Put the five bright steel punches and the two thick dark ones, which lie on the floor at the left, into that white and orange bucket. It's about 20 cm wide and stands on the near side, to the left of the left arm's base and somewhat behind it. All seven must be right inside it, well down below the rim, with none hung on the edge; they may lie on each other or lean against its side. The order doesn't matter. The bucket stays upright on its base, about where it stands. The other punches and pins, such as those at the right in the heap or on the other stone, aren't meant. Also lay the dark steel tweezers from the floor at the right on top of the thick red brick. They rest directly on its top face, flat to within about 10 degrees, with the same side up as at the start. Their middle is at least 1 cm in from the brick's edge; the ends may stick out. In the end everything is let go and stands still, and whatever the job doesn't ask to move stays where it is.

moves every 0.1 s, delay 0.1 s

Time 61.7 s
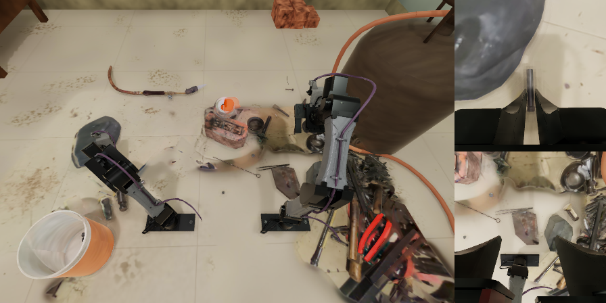C559 R576660370501587550600498503087 L360731382473560575594499535013

L502517490495497497490
L502517490495497497490
L502517490495497497490
L502517490495497497490
L503517491495498497490
L503516491495498497490
L503516491495498497490
L503516491495498497490
L504511491495498497490
L505507490495498497490
L507494489496498498490
L508480488496498498490
L505461485497497499490
L498443486500496502490
L481427483503492507490
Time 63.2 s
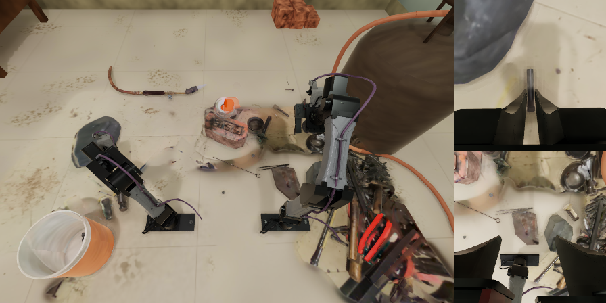C559 R576660370501587550600498503087 L367730377479569569593493536013

L466414482506490511490
L450411470508485513490
L444416459507482513490
L446422448505480512490
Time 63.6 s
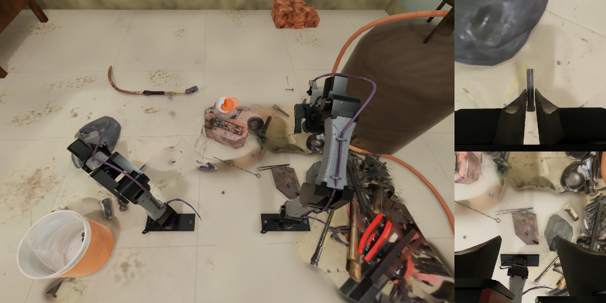C559 R576660370501587550600498503087 L361715368472569567589493544013

L449424443505479511490
L455422439504479512490
L460420436504479513490
L469420432503479513490
